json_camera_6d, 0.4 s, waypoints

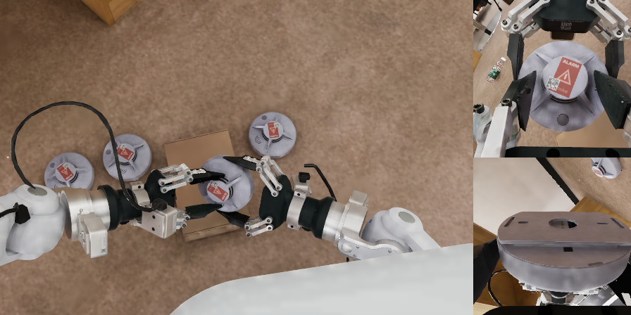R -29 43 1010, -92 -28 27, -14 88 45, 97. L -32 55 987, 87 -12 48, -12 89 44, 56. Camera 1192, 0 -30 -95
{"right": {"position": [-0.029, 0.043, 1.010], "rotation": [0.367, -0.381, 0.848, -0.135, 0.881, 0.454], "gripper": 0.097}, "left": {"position": [-0.032, 0.055, 0.987], "rotation": [0.479, 0.438, -0.761, -0.118, 0.891, 0.438], "gripper": 0.056}}

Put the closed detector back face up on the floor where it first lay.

{"right": {"position": [-0.029, 0.043, 1.010], "rotation": [0.368, -0.382, 0.848, -0.134, 0.880, 0.455], "gripper": 0.056}, "left": {"position": [-0.032, 0.054, 0.988], "rotation": [0.478, 0.438, -0.761, -0.118, 0.891, 0.439], "gripper": 0.000}}
